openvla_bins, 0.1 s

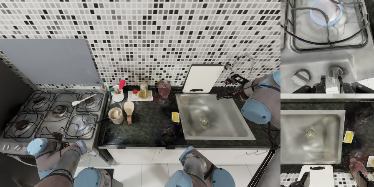R 473 23 694, 0 21 98, -100 -1 0, 87. L -498 382 878, 0 42 91, 100 8 -4, 25. Camera 1006, 0 -63 -78

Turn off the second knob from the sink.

128 128 128 128 128 128 254 121 128 128 128 119 109 69
